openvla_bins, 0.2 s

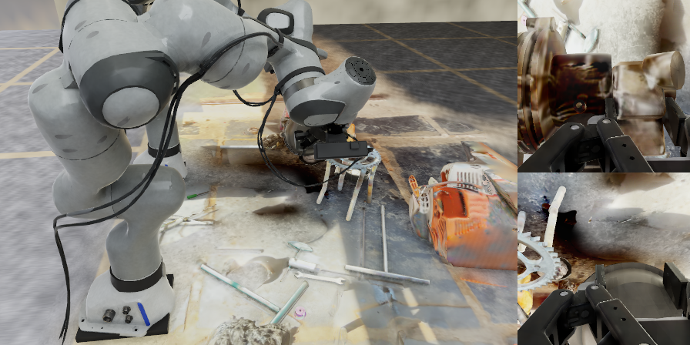R 146 -61 1027, -15 40 91, -98 6 -19, 51. L 120 -169 1152, -1 100 5, -12 -5 99, 41. Camera 770, 0 -85 -52

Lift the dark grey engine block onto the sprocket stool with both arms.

156 125 135 128 128 128 149 156 125 135 128 128 128 1
